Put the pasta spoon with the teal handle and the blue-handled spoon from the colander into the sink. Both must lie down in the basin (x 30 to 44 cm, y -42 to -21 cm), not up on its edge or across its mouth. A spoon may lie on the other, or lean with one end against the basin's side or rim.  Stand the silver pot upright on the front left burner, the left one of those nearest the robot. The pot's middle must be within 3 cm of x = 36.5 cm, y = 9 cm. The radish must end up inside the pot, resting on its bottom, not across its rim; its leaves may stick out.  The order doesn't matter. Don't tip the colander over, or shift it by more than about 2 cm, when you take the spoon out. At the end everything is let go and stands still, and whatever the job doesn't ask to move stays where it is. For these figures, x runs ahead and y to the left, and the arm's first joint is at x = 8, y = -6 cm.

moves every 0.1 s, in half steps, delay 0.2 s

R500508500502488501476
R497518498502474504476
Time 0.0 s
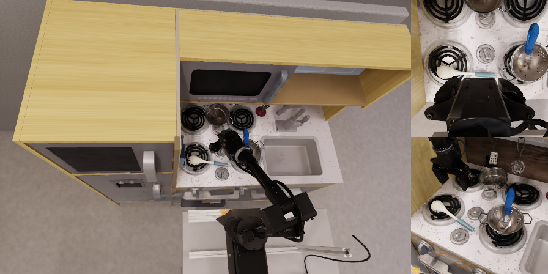C567 R541698325504599515400505494056

R499524497503468507485
R503526495501466506500
R504526498502466504500
R502526497503466507500
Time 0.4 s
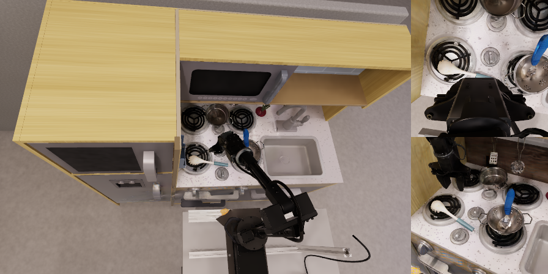C567 R540701325497598518406503466032

R502526497503466507500
R505528496501468506500
R505530496501468506500
R505532496501466506500
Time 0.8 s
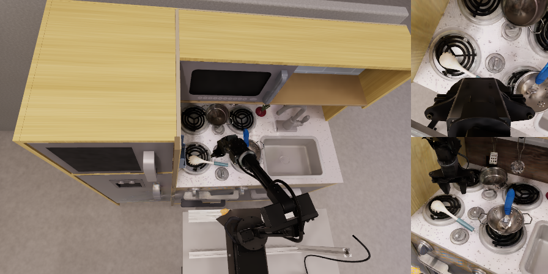C567 R540704325487597520419501442032

R503530495502466504500
R506532494501468503500
R504530493500468504500
R505530496500468504500
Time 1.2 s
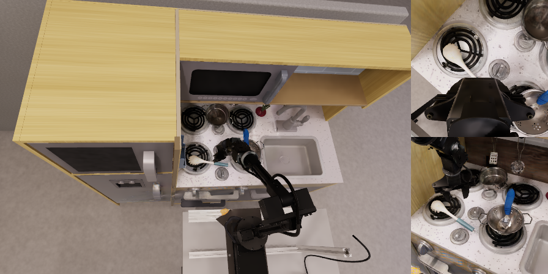C567 R540709324480596519436502423032

R505530496501468506500
R506532494500468504500
R506532494501468503500
R506530494500470504500
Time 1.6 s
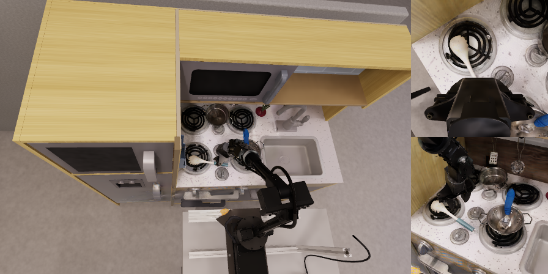C567 R540714323472595514462502408032

R505520496499482502500
R505518496497486501500
R500518496501480503500
R500522496500480504500
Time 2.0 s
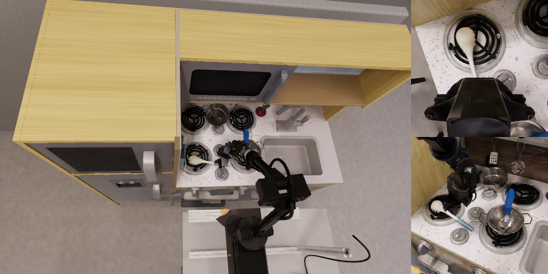C567 R541717323470595511476504403032

R500520496498480503500
R501520494496480502500
R500514496498488503500
R499508497
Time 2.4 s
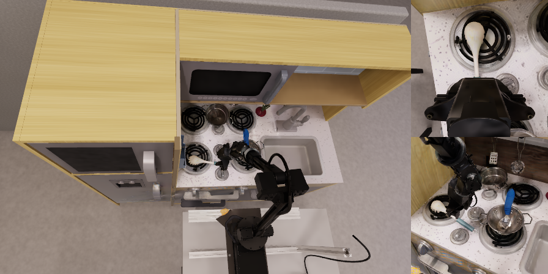C567 R541720322467594506494504400032

R500504500
R498504499
R499504497
R499504497
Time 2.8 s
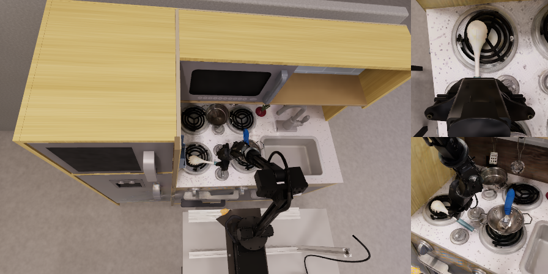C567 R541721322466594506494504400032

hold
hold
hold
hold
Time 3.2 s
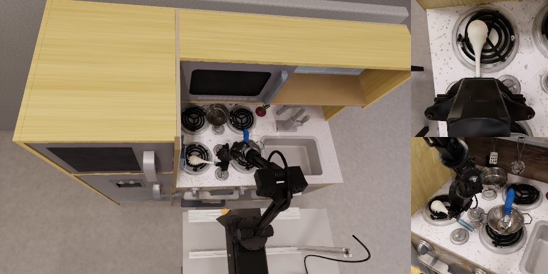C567 R541721322466594505494503400032

R491518499
R482536498
R482542498498498499500
R482540498
R484530499
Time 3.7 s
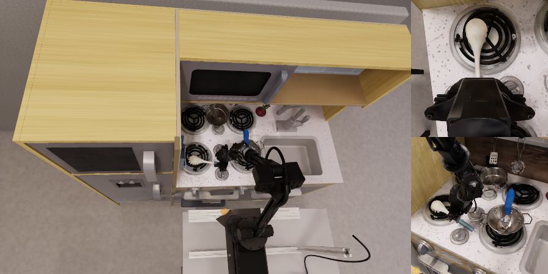C567 R540727322464593505492502400032

R488522497
R493512500499498497468
R496506502501498498468
R497502501502498497481
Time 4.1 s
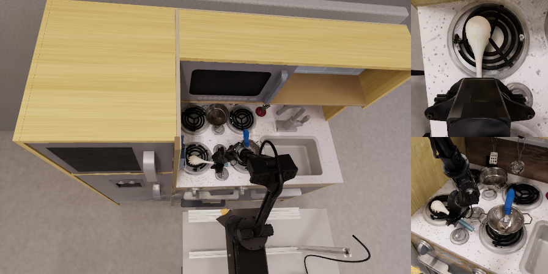C567 R538730322464593504492502400016

R497502498501498498488
R497502498501498498488
R499504497499498497488
R494484494
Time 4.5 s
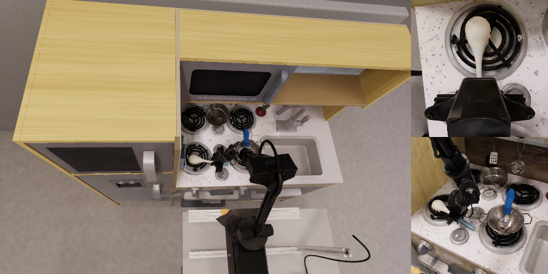C567 R538730322465593504491501400013

R490464489
R483444490
R478432489
R485430493
R494434491504498500490
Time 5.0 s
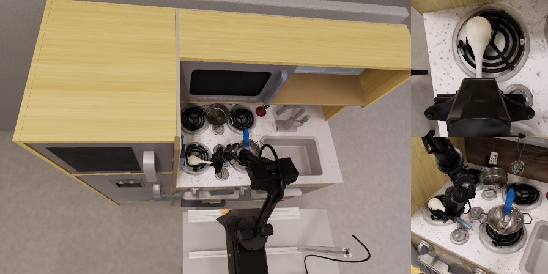C567 R535722320466594503491500400012

R499458494
R499480497
R499492497
R499494497
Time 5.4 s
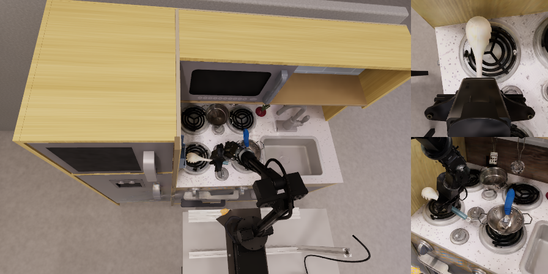C567 R535716319466594505491502400012

R501494498
R501494498
R501496498
hold
hold
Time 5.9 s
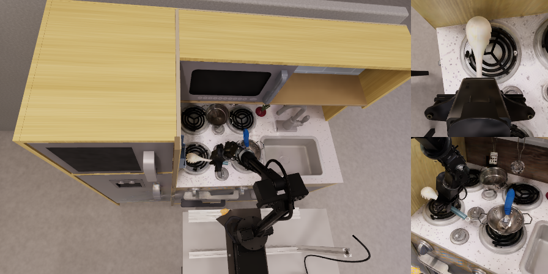C567 R535716319466594504492502400012

hold
R519482500
R535466500
R553462509
R569468514501506498490
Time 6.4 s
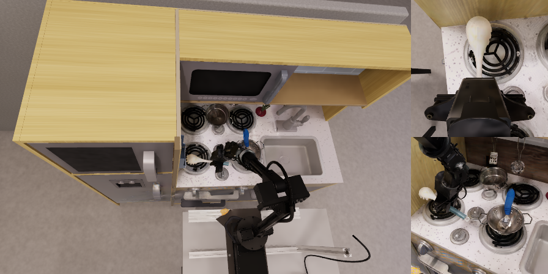C567 R538712318466594502495500400012

R576476518502506497490
R579480520504506498490
R582486520502506497490
R583490518502508497490
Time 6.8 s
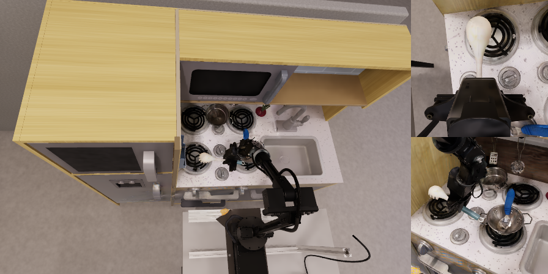C567 R551708319468595501494499400012

R582492520502508497490
R582496515500508496490
R582500515499506497490
R582502515499506497490
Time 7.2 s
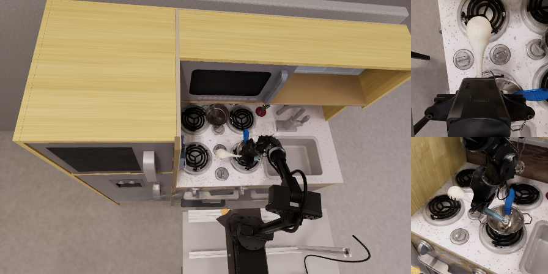C567 R565705322471596504493502400012

R582508515499506497490
R582510512499506497490
R582512512498506499490
R582512512498506499490
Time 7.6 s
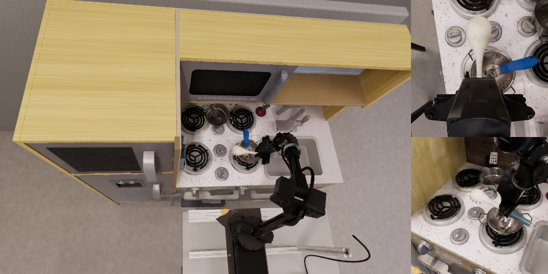C567 R578705325473596505492503400012

R582516512499506497490
R580518511499506497490
R580520511497506498490
R580524511
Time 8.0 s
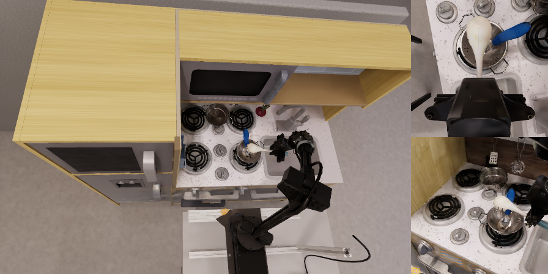C567 R594706328476597505490503401012

R578530510498504499490
R576534509
R571542511499504497490
R568546511
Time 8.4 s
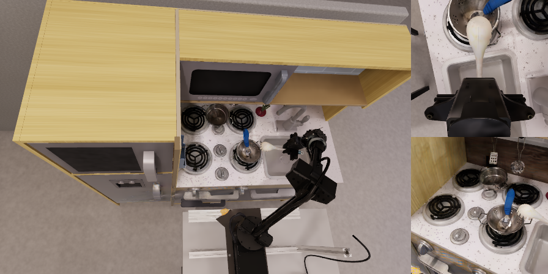C567 R608710331477597505488503401012

R562556510497504498490
R558562510
R546572509499502497490
R539576510
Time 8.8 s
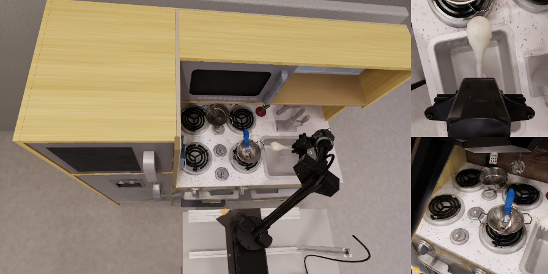C567 R618719334479598505487502401012

R529580506
R522582506498502499490
R515556502
R509548501
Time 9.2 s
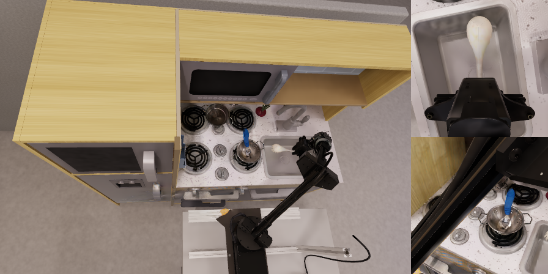C567 R623731336480598504487502401012

R511548502
R508542502
R506540499
R508534502
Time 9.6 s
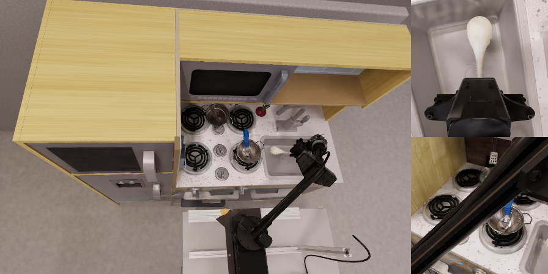C567 R624739336480598503486500401012

R506532501
R504530500
R504524500
R504524500
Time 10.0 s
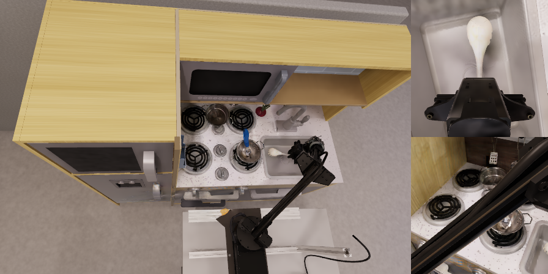C567 R624743336480598503487500401012

R504520500
R504520500
R504522500
R504518500
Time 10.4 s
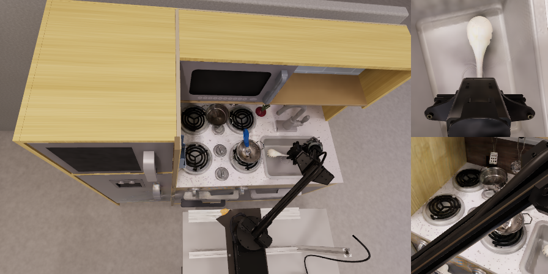C567 R624746336480598503487500401012

R504512500501502498514
R503508502503500499514
R504508500503500499512
R506508501
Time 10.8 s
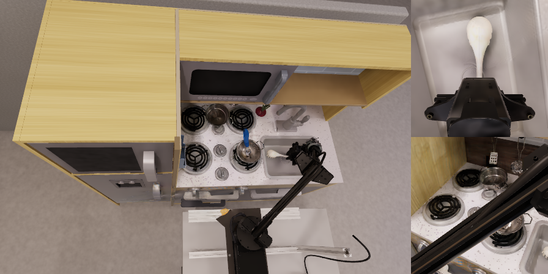C567 R624747336480598502487500401023

R503508502
R503506499
R501504498
hold
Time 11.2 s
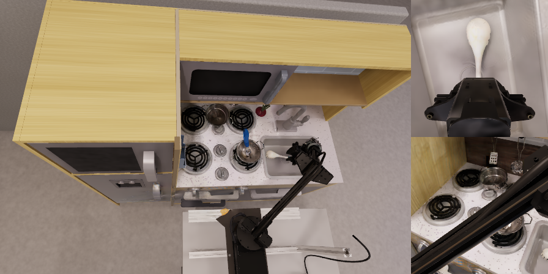C567 R625747336481598503487501401025

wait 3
R493478496500504500500
R488454493
R472436488502518501500
R463418491506532499500
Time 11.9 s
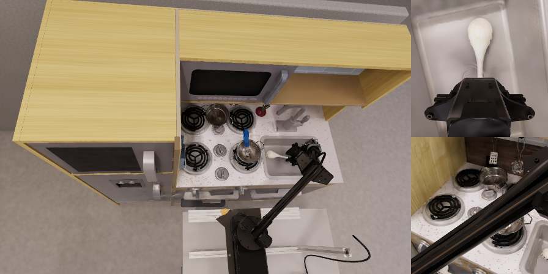C567 R622746334479598502484499401025

R452416490507536500515
R445422490506536501515
R442426490506536501509
R438430495506534501500
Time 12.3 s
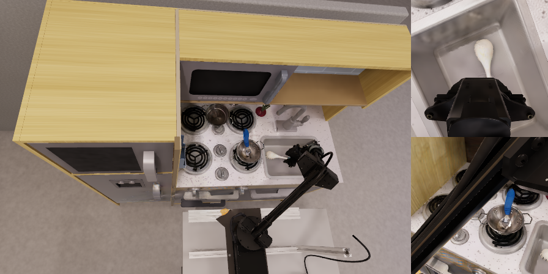C567 R614732330479597511456501410039

R434434500504530500500
R435440502504528500500
R435446507506528501500
R435450510506526501500
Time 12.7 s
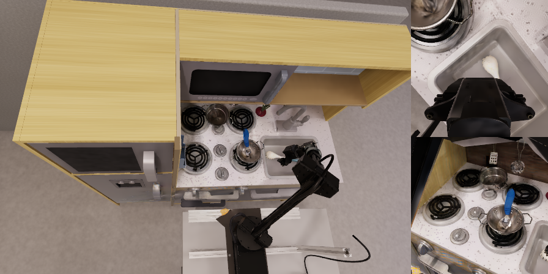C567 R604723329481597517437501422040

R432452515504526500500
R431456521504526500500
R428462526507524500500
R427466528506522501500
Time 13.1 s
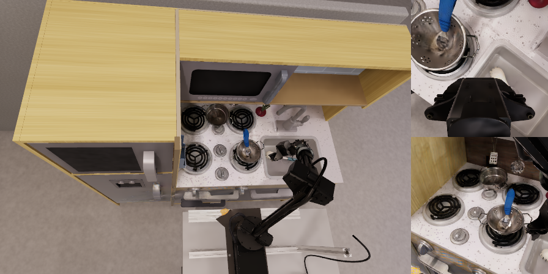C567 R593715331484596523420501440040

R426470532506522501500
R431474533504522500500
R450484521503508499500
R455488519503506499500
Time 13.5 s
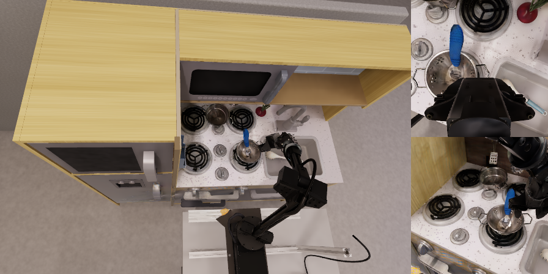C567 R580710338488595529409501460040

R460488523504514500500
R464488520503506499500
R468490518503504499500
R474490519503506499500
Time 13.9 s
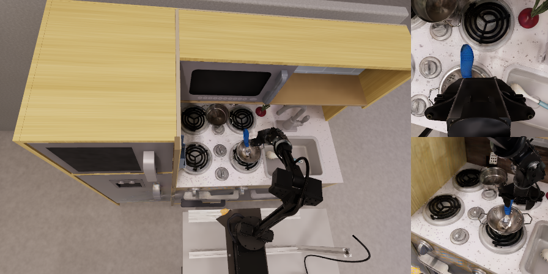C567 R575710340490595530405500467040

R475492518503504499500
R477494514503502499500
R481496512503502499500
R481496512503504499500
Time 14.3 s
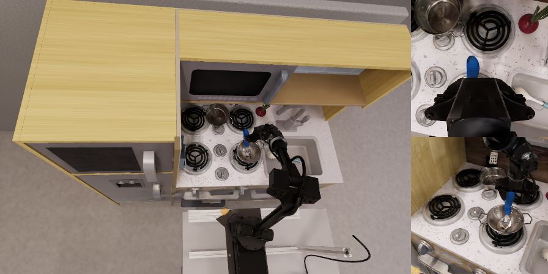C567 R572708343492594532404500473040

R485494509
R485494509501500498500
R484496511500502500500
R486496508
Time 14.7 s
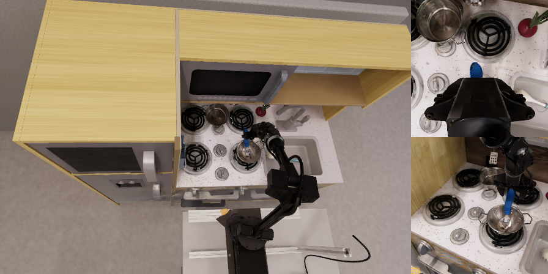C567 R570707345493594534403501478040

R489498503
R493500500
R493500500
R493500500
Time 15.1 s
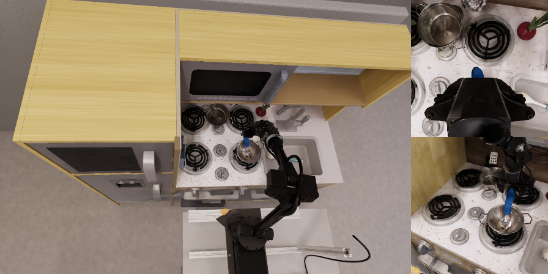C567 R569707346493593535402501478040

R494500499
R496500500
hold
hold
hold
